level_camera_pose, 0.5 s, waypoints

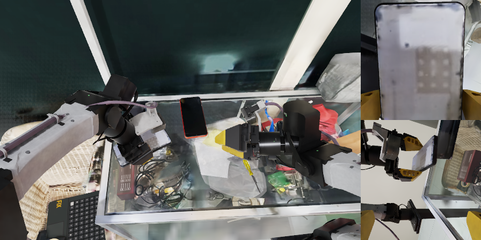R 109 558 267, -94 30 15, 32 92 22, 89. L -111 620 294, 29 95 12, 49 -4 -87, 71. Camera 715, 0 86 52, 100 0 0
R527640317406530515532592522089 L472655324529595512549496413071

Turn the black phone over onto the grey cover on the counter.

R506649311400509503509600497088 L481641315542591504501504400030
